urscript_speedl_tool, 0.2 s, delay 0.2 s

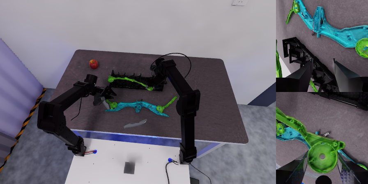R 83 788 575, -45 90 1, 88 44 20, 45. L -159 805 523, 72 67 18, -66 74 -12, 34. Camera 941, 0 82 57, 100 0 0

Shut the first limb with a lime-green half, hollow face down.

speedl(in_tool([-0.073, -0.066, 0.023, 0.36, -0.25, 0.31]), a=5) # right
rq_move(164) # right
speedl(in_tool([0.036, -0.067, 0.030, 0.59, -0.21, 0.24]), a=5) # left
rq_move(160) # left
